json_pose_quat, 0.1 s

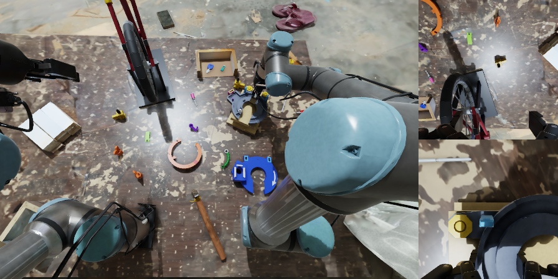R 560 -225 82, 1 1 -100, -90 44 0, 51. L 381 373 427, 48 3 -88, -3 100 1, 87. Camera 82 12 780, 36 -3 -93, -1 -100 2
{"right": {"position": [0.560, -0.225, 0.082], "rotation": [0.005, -0.527, 0.850, 0.004], "gripper": 0.051}, "left": {"position": [0.381, 0.373, 0.427], "rotation": [0.249, -0.015, 0.968, 0.010], "gripper": 0.087}}

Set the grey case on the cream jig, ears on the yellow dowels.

{"right": {"position": [0.559, -0.225, 0.078], "rotation": [0.005, -0.531, 0.847, 0.004], "gripper": 0.011}, "left": {"gripper": 0.088}}
